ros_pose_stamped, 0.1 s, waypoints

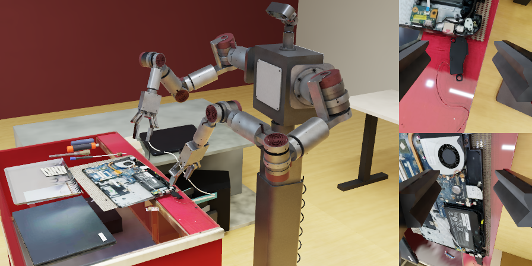R 518 -209 115, 33 28 -90, -92 -11 -37, 51. L 462 153 73, 20 -47 -86, -92 -40 1, 59. Camera 936 1677 839, -32 -88 -34, -94 34 0
right_pose: {position: {x: 0.5178, y: -0.2087, z: 0.1155}, orientation: {x: -0.745, y: 0.630, z: -0.037, w: 0.217}}
right_gripper: {position: 0.0511}
left_pose: {position: {x: 0.4621, y: 0.1531, z: 0.0729}, orientation: {x: 0.808, y: -0.526, z: 0.218, w: 0.149}}
left_gripper: {position: 0.0595}

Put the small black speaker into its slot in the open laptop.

right_pose: {position: {x: 0.5191, y: -0.2088, z: 0.1168}, orientation: {x: -0.744, y: 0.631, z: -0.041, w: 0.216}}
right_gripper: {position: 0.0498}
left_pose: {position: {x: 0.4632, y: 0.1549, z: 0.0714}, orientation: {x: 0.810, y: -0.523, z: 0.221, w: 0.147}}
left_gripper: {position: 0.0587}
